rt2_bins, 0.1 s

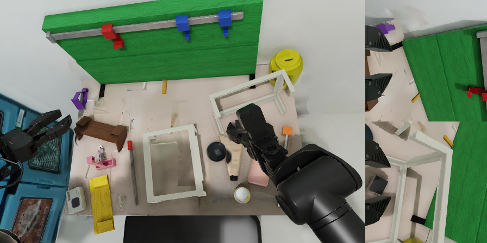R 395 -220 84, 60 31 -74, 46 -89 0, 53. L 400 324 180, 75 -35 -56, -42 -91 0, 40. Camera 150 -205 829, 32 21 -93, 3 -98 -21

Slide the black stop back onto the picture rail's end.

0 129 127 127 122 127 152 117 128 128 128 128 128 128 157
